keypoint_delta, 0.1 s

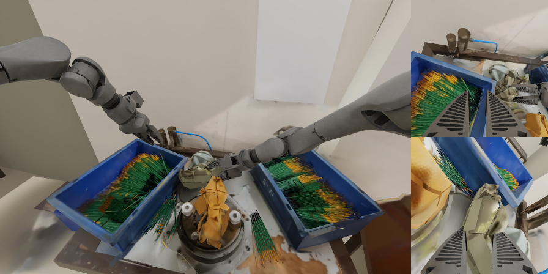R 22 557 559, -70 66 26, -27 -58 77, 59. L -200 383 575, 31 85 41, 95 -25 -20, 35. Base. Camera 636, 1 53 85, 100 -2 0

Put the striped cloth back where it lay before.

R506504492482465551505502484 L500500500504499499496501501
